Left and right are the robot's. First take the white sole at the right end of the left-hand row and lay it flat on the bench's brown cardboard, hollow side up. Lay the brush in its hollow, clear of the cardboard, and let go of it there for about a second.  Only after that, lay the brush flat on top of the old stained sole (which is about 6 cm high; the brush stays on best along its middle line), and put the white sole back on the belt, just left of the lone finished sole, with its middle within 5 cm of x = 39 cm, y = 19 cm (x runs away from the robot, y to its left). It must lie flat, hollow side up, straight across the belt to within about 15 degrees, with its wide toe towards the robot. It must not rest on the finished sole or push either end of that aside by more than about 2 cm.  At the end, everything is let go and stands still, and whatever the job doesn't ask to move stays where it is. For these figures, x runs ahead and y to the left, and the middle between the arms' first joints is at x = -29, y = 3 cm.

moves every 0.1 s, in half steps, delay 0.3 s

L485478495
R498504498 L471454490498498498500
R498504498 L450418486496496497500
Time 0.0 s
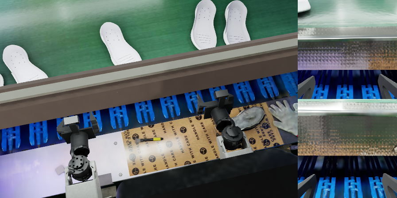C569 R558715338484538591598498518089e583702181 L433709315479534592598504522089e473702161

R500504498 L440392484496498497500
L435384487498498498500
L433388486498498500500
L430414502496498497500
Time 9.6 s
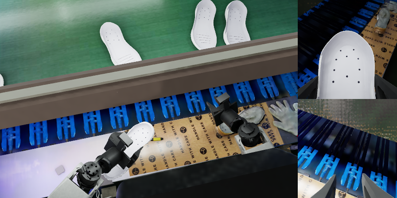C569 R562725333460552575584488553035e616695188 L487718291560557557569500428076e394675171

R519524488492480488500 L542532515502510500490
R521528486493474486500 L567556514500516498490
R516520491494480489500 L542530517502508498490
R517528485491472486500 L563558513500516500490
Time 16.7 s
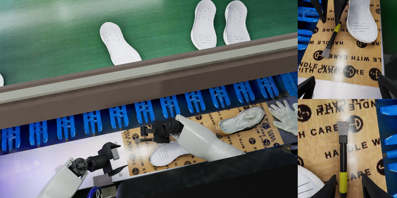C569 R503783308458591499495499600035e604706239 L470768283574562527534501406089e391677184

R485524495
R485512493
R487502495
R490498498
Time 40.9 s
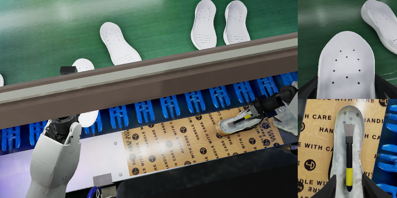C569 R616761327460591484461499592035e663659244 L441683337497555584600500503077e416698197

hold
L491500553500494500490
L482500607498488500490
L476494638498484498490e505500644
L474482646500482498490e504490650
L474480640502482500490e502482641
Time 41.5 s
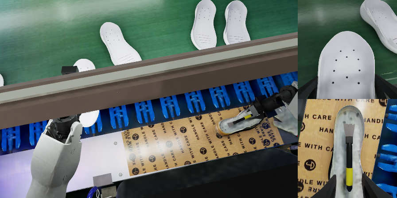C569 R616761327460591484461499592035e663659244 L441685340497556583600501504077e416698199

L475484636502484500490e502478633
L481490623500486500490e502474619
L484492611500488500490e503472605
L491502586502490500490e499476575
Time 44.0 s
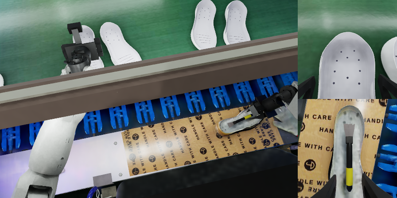C569 R616761327460591484461499592035e663659244 L437691380484558580598500520089e416692237

L503486496
L504472493
L506460479
L509452467504500499500e478492487
L521466429508500500500e466500446
L522488392509502504500
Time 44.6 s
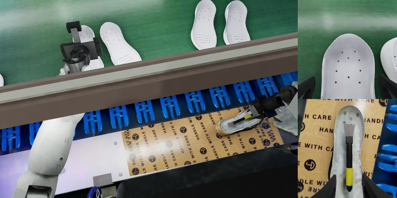C569 R616761327460591484461499592035e663659244 L436689379484558580598501520089e416692237

L522506364507500504500
L527514355507500504500
L528506361508500502500e488510369
L527500367510500502500e493506372
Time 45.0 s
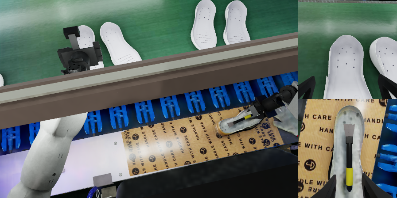C569 R616761327460591484461499592035e663659244 L440678365484552584598499520089e411692228

L520500390508500502500e502506390
L520504410e507504407
L513508446
L506510479
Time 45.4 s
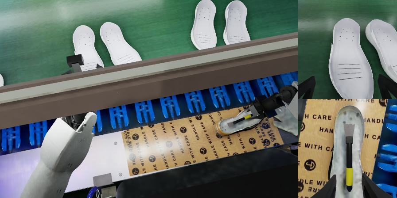C569 R616761327460591484461499592035e663659244 L444678347483547586598500520089e409694210

hold
hold
hold
hold
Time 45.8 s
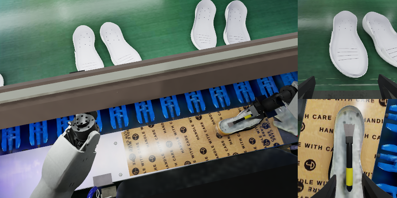C569 R616761327460591484461499592035e663659244 L447679335483546587598499519089e410695198

hold
hold
hold
hold
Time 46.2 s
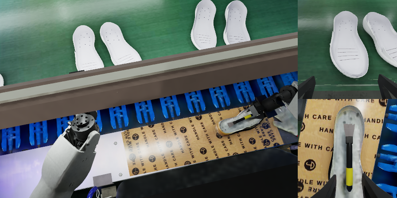C569 R616761327460591484461499592035e663659244 L447679335483546587598500519089e410694198

hold
hold
hold
hold
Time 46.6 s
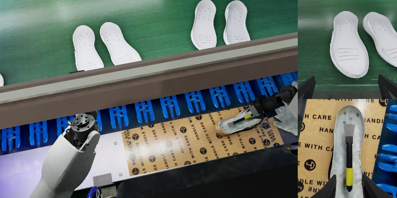C569 R616761327460591484461499592035e663659244 L446679335483546587598500519089e410694198

hold
hold
hold
hold
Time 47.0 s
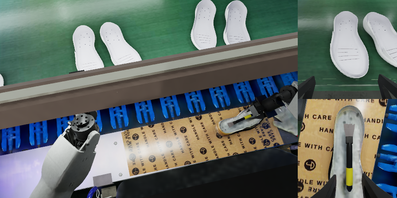C569 R616761327460591484461499592035e663659244 L446679335483546587598500519089e410694198

done
